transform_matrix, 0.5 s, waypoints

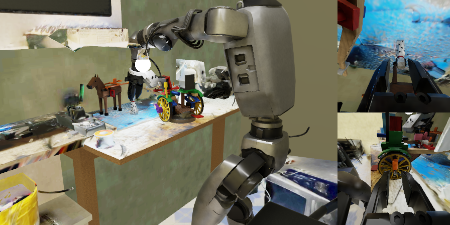R 193 -80 69, 27 95 -14, 96 -27 -2, 21. L 388 105 66, 23 2 -97, -22 98 -3, 32. Camera -363 749 302, 64 -71 -29, -74 -67 0
right matrix: 0.059 0.961 0.269 0.193 0.131 -0.275 0.953 -0.080 0.990 -0.021 -0.143 0.069; gripper: 0.021
left matrix: -0.949 -0.218 0.229 0.388 -0.218 0.976 0.024 0.105 -0.229 -0.027 -0.973 0.066; gripper: 0.032

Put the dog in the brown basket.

right matrix: 0.061 0.961 0.270 0.193 0.131 -0.276 0.952 -0.080 0.990 -0.022 -0.142 0.068
left matrix: -0.946 -0.218 0.239 0.392 -0.213 0.976 0.045 0.110 -0.243 -0.008 -0.970 0.066
